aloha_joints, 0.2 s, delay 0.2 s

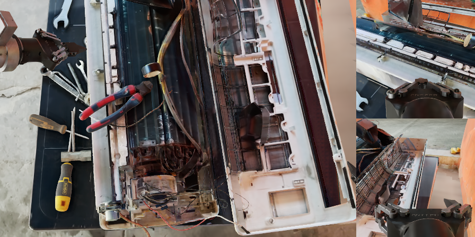R joints -121 73 71 135 21 -31 -37, 304 -338 221, 80 22 -56, 27 -96 0, 102. L joints 38 -36 1 -76 -24 22 58, 576 256 163, 37 -64 -67, -86 -50 0, 0. Camera 92 46 1063, 33 0 -94, -1 -100 0
[0.663, -0.621, 0.025, -1.325, -0.420, 0.387, 1.012, 0.00, -2.112, 1.270, 1.237, 2.357, 0.364, -0.545, -0.639, 1.00]

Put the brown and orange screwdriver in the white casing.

[0.569, -0.578, 0.095, -1.262, -0.315, 0.287, 1.180, 0.11, -2.112, 1.270, 1.237, 2.357, 0.364, -0.545, -0.639, 1.00]
